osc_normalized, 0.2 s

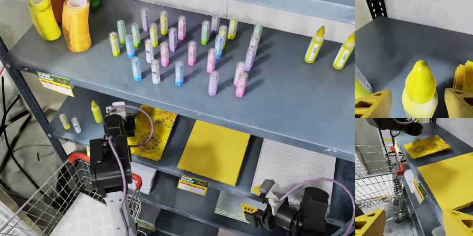R 191 -82 191, 41 84 -35, 90 -44 0, 55. L 453 403 75, 88 30 -36, 32 -95 1, 51. Camera -223 32 1124, 56 13 -82, 23 -97 0

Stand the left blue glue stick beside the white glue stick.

[0.000, 0.000, 0.000, 0.000, 0.000, 0.000, -0.19, -0.084, -0.031, 0.028, -0.001, 0.002, 0.000, -0.11]
